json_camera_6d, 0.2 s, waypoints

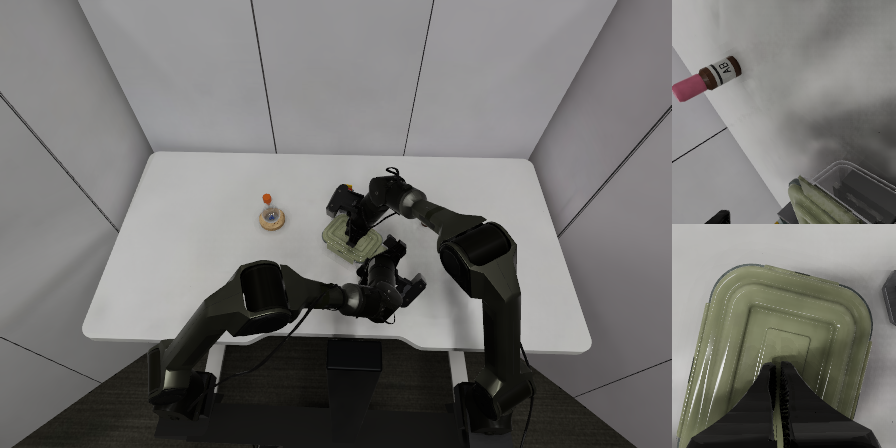R 37 19 995, -31 41 86, 37 -78 51, 0. L 111 67 956, 11 -39 91, -61 70 37, 71. Camera 910, 0 -56 -83
{"right": {"position": [0.037, 0.019, 0.995], "rotation": [-0.876, -0.474, -0.095, 0.367, -0.780, 0.507], "gripper": 0.000}, "left": {"position": [0.111, 0.067, 0.956], "rotation": [0.785, 0.600, 0.156, -0.609, 0.700, 0.373], "gripper": 0.071}}

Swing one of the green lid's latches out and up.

{"right": {"position": [0.039, 0.028, 0.998], "rotation": [-0.883, -0.463, -0.074, 0.361, -0.771, 0.525], "gripper": 0.000}, "left": {"position": [0.118, 0.071, 0.950], "rotation": [0.785, 0.605, 0.131, -0.603, 0.700, 0.383], "gripper": 0.070}}
